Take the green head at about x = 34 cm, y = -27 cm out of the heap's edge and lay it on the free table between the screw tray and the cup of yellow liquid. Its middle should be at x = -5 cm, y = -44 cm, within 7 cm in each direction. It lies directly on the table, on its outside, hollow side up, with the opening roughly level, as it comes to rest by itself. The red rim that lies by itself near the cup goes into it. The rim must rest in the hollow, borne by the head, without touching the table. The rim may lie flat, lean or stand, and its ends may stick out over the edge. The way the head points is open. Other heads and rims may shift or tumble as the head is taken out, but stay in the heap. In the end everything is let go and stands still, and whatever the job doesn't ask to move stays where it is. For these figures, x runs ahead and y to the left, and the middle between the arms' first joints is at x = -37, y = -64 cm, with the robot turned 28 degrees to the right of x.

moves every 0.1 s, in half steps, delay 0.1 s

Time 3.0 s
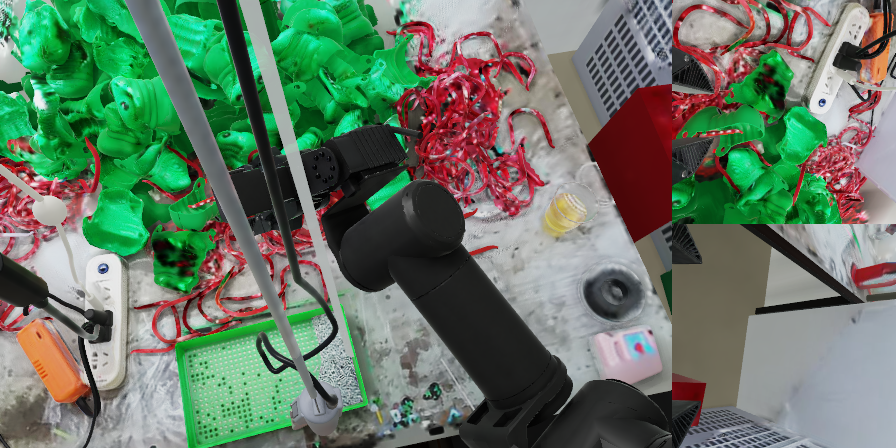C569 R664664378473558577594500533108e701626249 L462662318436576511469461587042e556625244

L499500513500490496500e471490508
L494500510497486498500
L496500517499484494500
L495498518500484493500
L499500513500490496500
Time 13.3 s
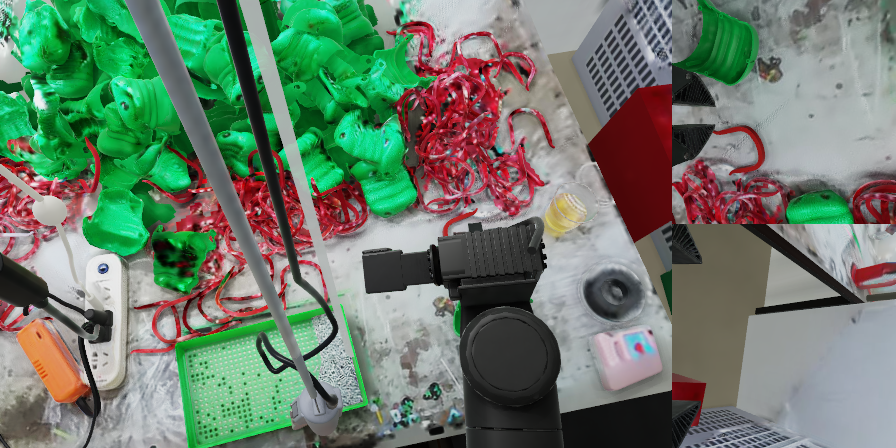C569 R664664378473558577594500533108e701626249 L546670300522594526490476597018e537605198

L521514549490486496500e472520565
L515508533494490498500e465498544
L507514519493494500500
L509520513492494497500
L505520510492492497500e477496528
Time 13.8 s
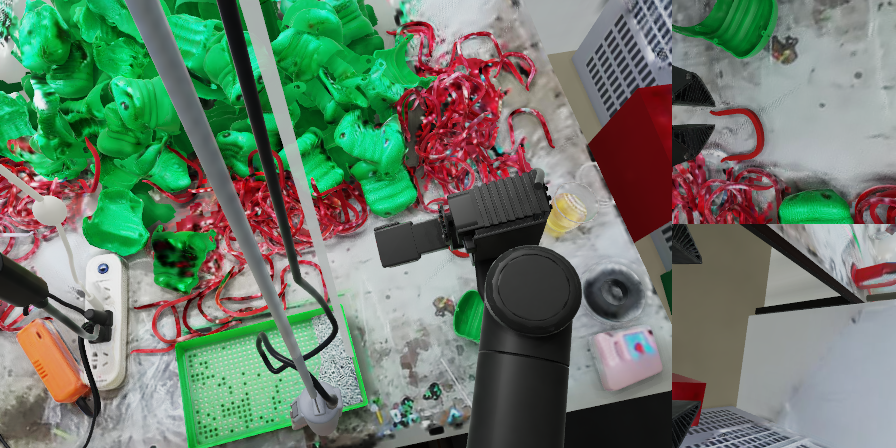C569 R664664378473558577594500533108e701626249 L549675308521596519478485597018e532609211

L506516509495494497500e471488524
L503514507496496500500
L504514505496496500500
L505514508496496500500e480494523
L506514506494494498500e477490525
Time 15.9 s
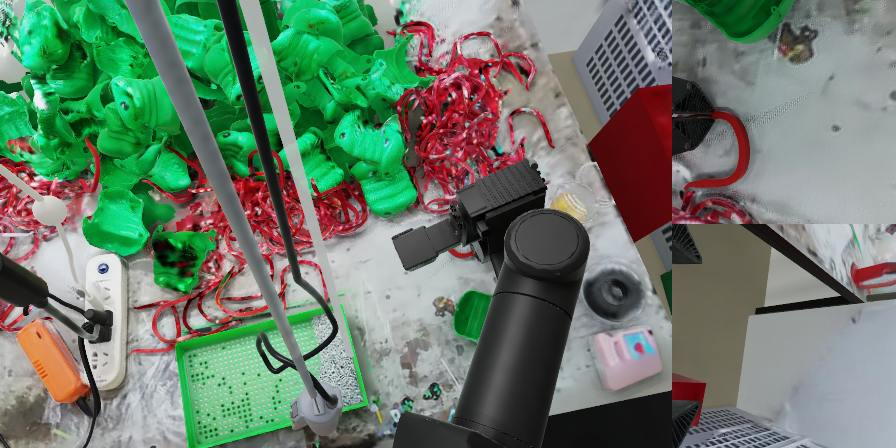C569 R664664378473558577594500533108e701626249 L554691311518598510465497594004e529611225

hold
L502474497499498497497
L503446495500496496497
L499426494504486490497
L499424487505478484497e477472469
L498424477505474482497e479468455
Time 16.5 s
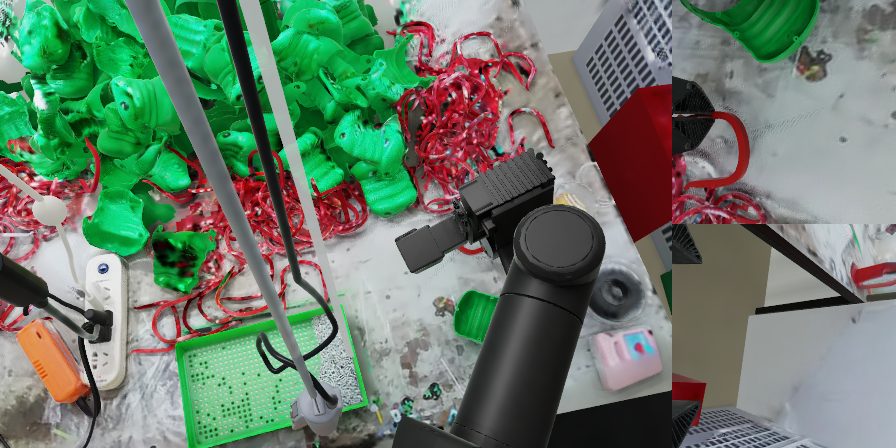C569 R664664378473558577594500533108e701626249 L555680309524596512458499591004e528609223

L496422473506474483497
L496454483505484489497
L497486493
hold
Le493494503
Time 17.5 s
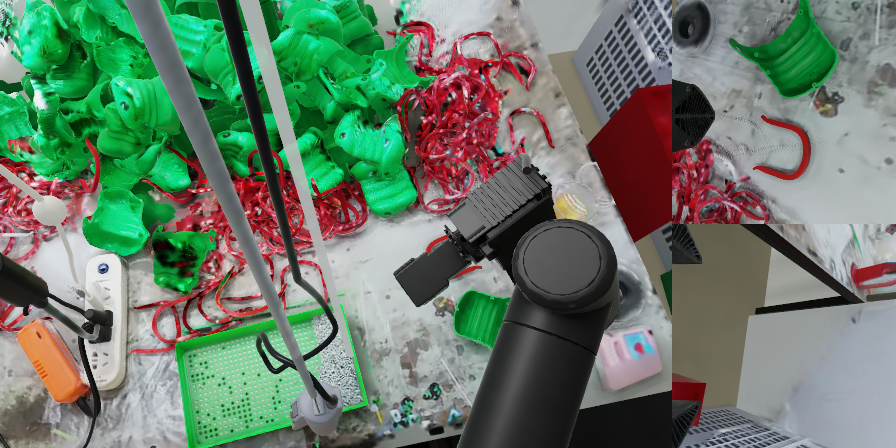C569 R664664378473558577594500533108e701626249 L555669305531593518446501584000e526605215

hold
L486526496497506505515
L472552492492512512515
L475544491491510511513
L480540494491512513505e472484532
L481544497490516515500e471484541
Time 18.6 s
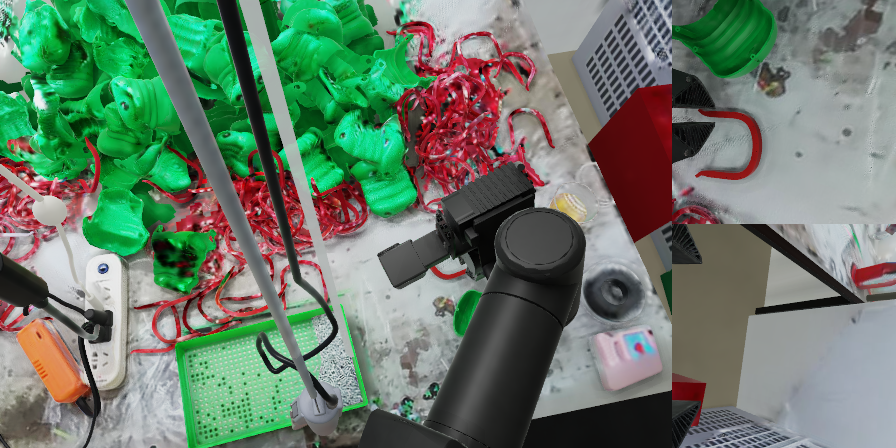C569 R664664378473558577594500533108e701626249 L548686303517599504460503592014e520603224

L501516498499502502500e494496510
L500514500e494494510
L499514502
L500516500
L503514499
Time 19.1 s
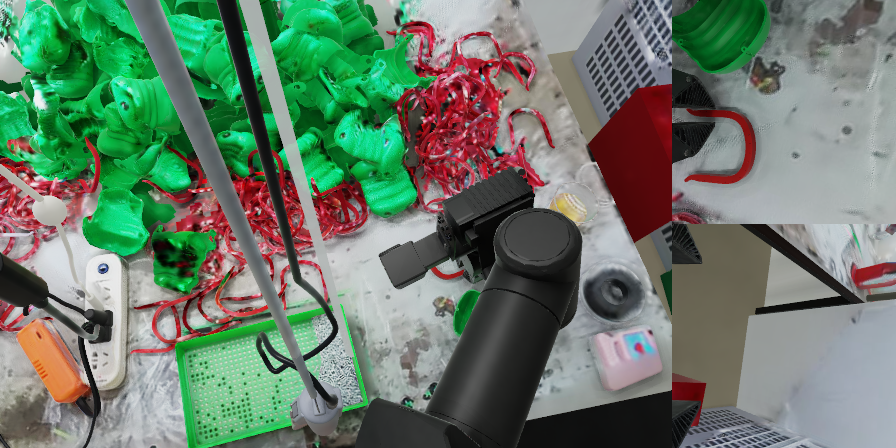C569 R664664378473558577594500533108e701626249 L548690303516599504461503592014e520603226

L503506499498500499486
L502502501498500499486
L502502501501500498491
hold
hold
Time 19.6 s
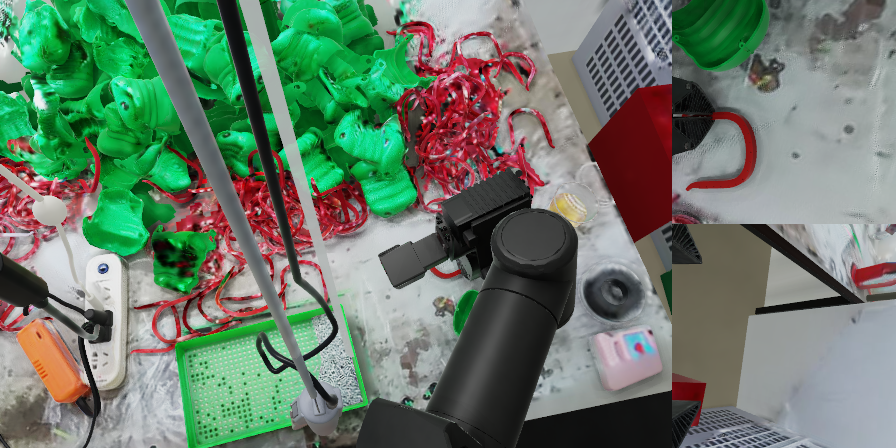C569 R664664378473558577594500533108e701626249 L548691304516599504461503592004e520603226

hold
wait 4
L502474497
L502448497499498497497
L500426500504488490497
L499422497505480484497
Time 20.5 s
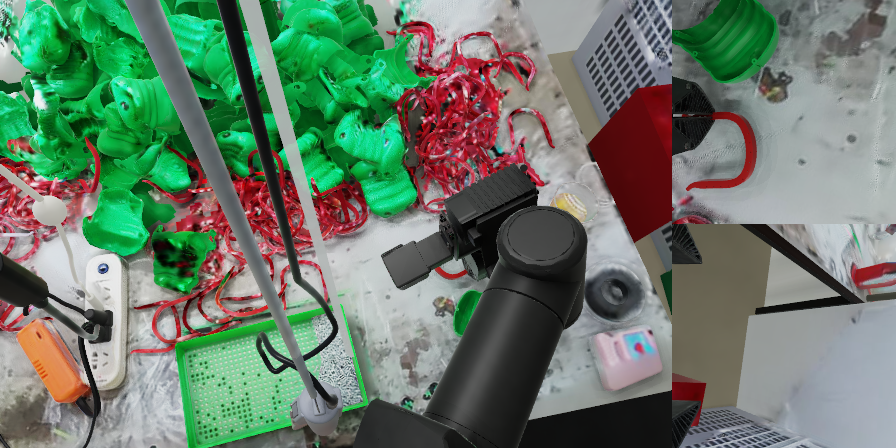C569 R664664378473558577594500533108e701626249 L550685302519598503459505591004e519602224

L502420489506478483497
L504420486507476481497
L501452491505486489497
L497484498
L498496503
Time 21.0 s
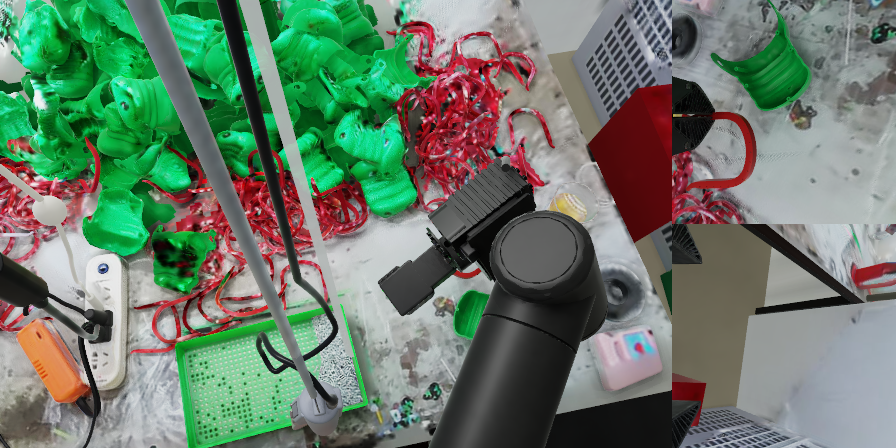C569 R664664378473558577594500533108e701626249 L551669300531594511446508584004e519598215

L498496503
L498496503
L499496502
L499496502
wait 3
L503496495503490492497
L508494491505478482497
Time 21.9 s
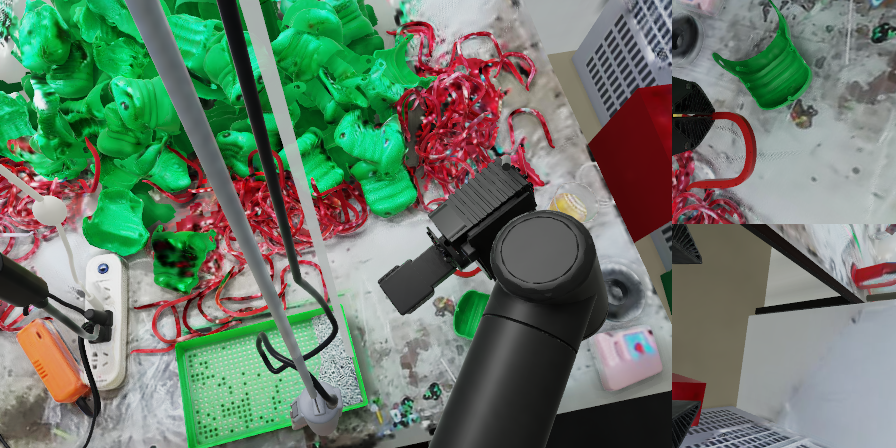C569 R664664378473558577594500533108e701626249 L551669300532594512445508583004e521599214

L511494486507474478497
L509492482506474480497e574538440
L511492479504474479497e583538444
L517494477505472477497
L516494475507472478497
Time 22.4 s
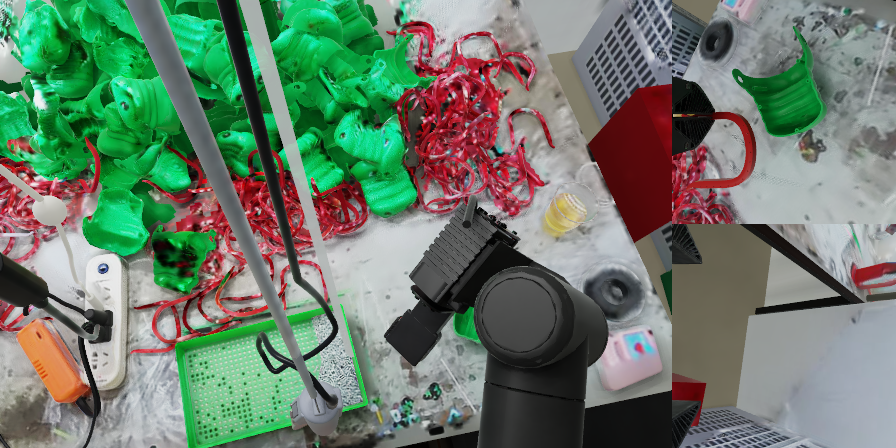C569 R664664378473558577594500533108e701626249 L554667296544586524431516570004e536606202

L517498470504474479497
L519510467501474479497
L520520465500472481497e597514463
L514530471500482488497e576510475
L509534482499494494497
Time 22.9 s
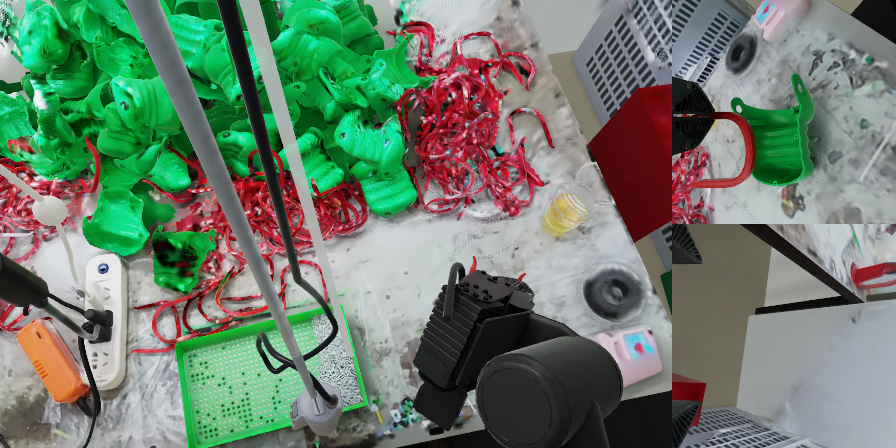C569 R664664378473558577594500533108e701626249 L558668289552577537420527554004e554609191

L503530488
L505526492
L505522492
L506518494
L506516494
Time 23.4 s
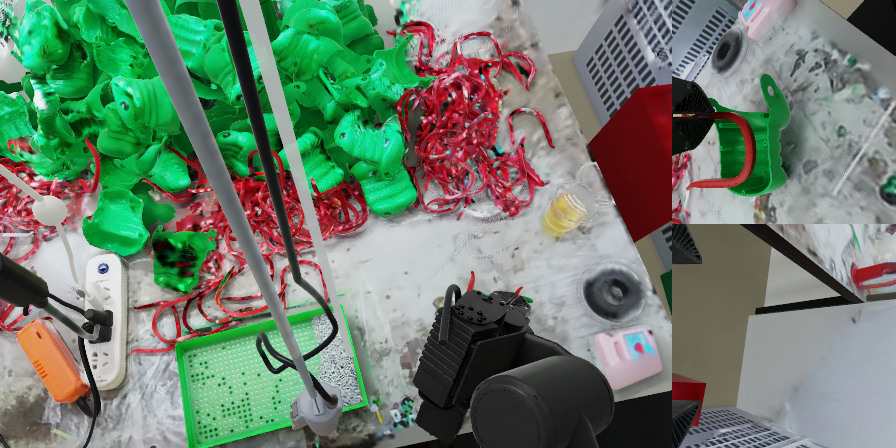C569 R664664378473558577594500533108e701626249 L559675286552577538420528553004e559609189

L506516494
L504516493
L503512495
L504506498500500500514
L503502499500500500511
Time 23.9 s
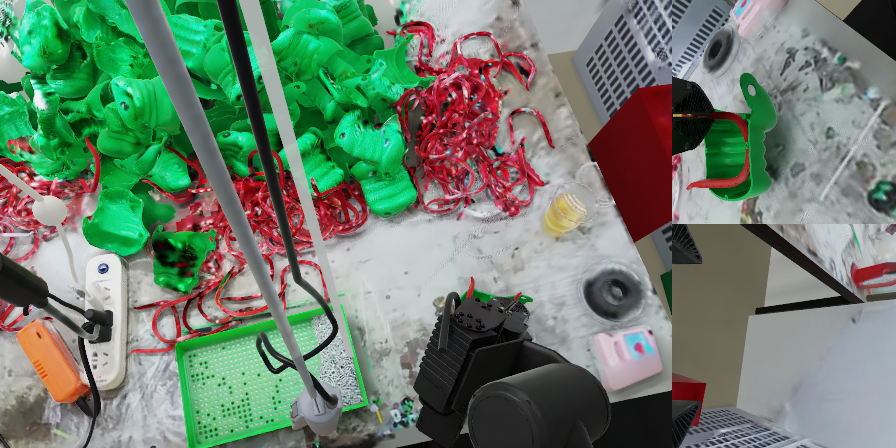C569 R664664378473558577594500533108e701626249 L559678285552577538420528553005e560609188

L503502499500500500509
hold
hold
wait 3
L490468494
L479436484
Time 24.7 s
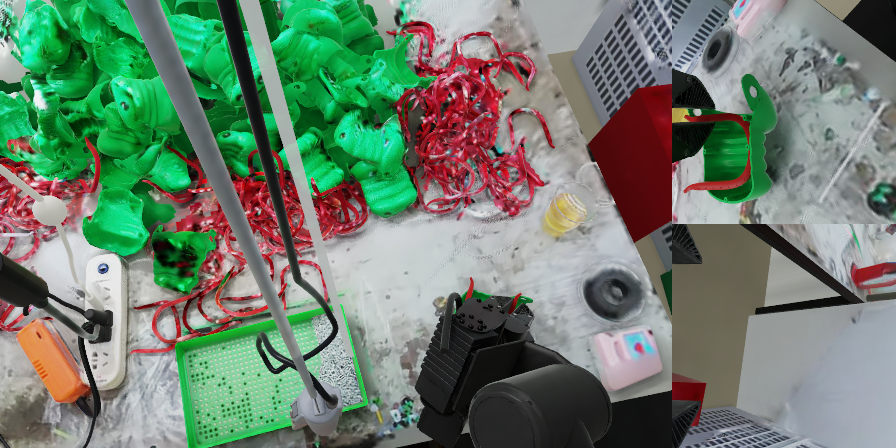C569 R664664378473558577594500533108e701626249 L560677285552577537420529553014e560608188

L472408484
L474396486
L483432494
L491478499
hold
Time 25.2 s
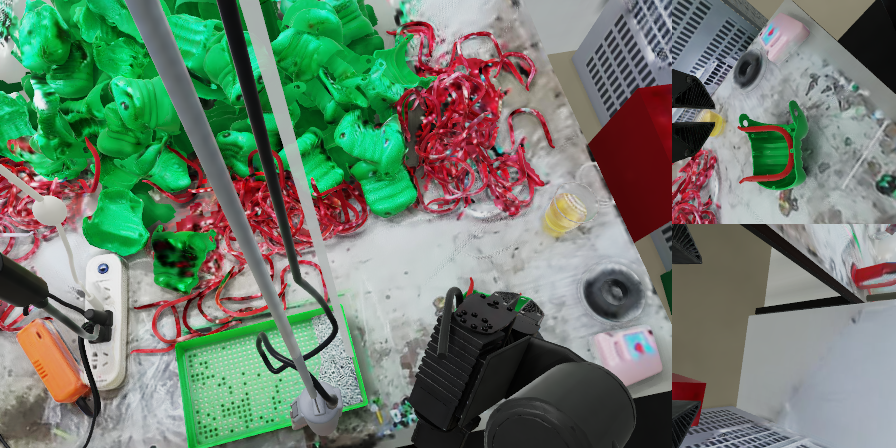C569 R664664378473558577594500533108e701626249 L555659282552577538420528553014e557605185

hold
hold
hold
hold
hold
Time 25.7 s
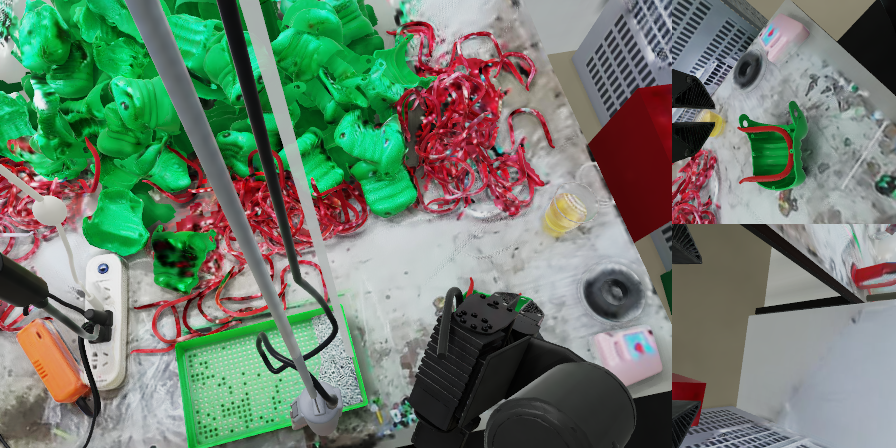C569 R664664378473558577594500533108e701626249 L555659282552577538420528553014e557605185

hold
hold
hold
hold
hold
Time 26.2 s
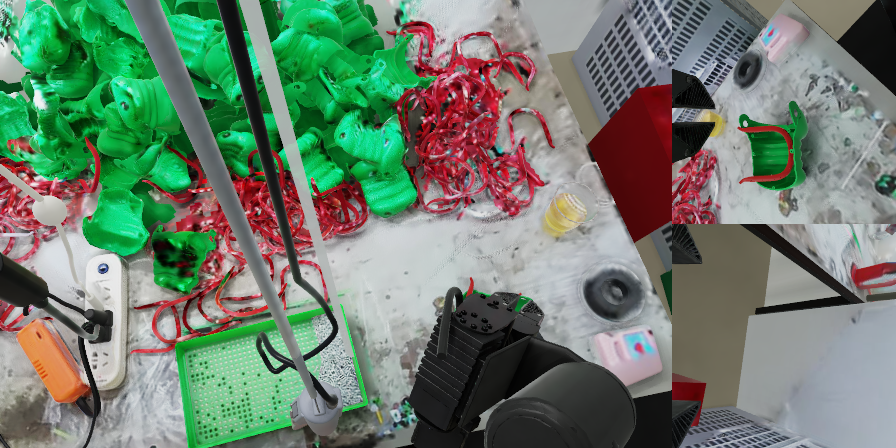C569 R664664378473558577594500533108e701626249 L555659282552577538420528553014e557605185

hold
hold
hold
hold
hold
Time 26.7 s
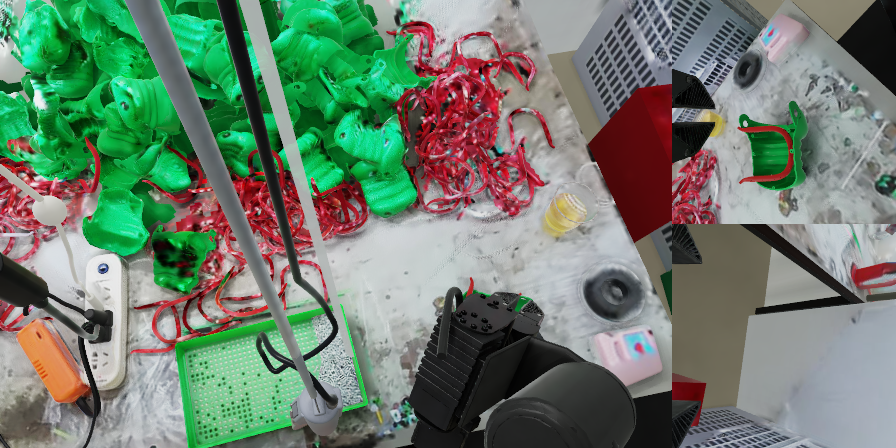C569 R664664378473558577594500533108e701626249 L555659282552577538420528553014e557605185

done
